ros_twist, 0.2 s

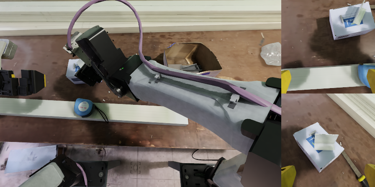R 345 173 181, 58 61 -54, 79 -57 21, 84. L 262 349 207, 56 -6 -83, -9 -100 1, 94. Camera 62 -3 552, 41 3 -91, 2 -100 -3

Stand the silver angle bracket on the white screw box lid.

right_twist: {linear: {x: 0.002, y: 0.000, z: 0.005}, angular: {x: 0.02, y: -0.01, z: 0.00}}
right_gripper: {position: 0.085}
left_twist: {linear: {x: 0.000, y: 0.000, z: 0.000}, angular: {x: 0.00, y: 0.00, z: 0.00}}
left_gripper: {position: 0.094}
